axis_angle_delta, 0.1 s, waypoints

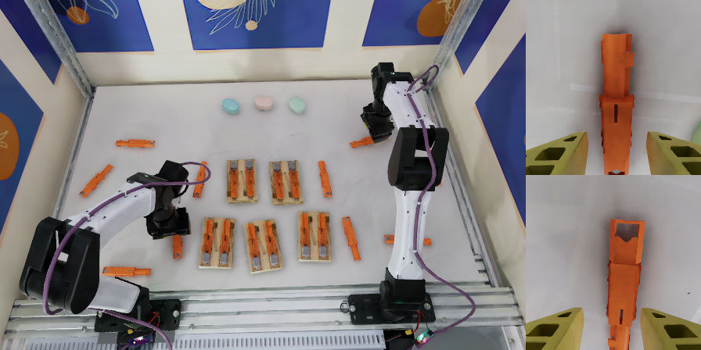R 506 -342 42, 14 -6 -99, -95 -28 -12, 36. L 200 232 35, 1 0 -100, 13 -99 0, 35. Camera -178 -4 954, 51 0 -86, -3 -100 -2

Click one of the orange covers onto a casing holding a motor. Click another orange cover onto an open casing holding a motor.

right position: -0.5 -0.2 -0.4; rotation: -0.03 0.83 -0.55 1.4; gripper: 3.6
left position: -0.1 0.1 0.0; rotation: 0.10 0.88 0.45 0.3; gripper: 3.6
